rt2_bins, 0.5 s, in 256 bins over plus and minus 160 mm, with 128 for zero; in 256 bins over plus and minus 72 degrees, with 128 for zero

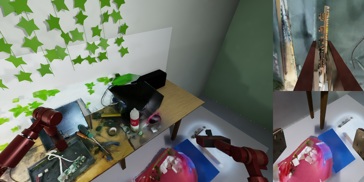R 586 -407 28, 73 0 -68, -1 -100 -1, 74. L 512 414 37, 0 0 -100, -69 -72 0, 5. Base. Camera 125 0 739, 79 0 -61, 0 -100 0

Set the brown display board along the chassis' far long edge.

0 128 128 128 128 128 128 0 127 130 124 128 128 126 255 128 128 128
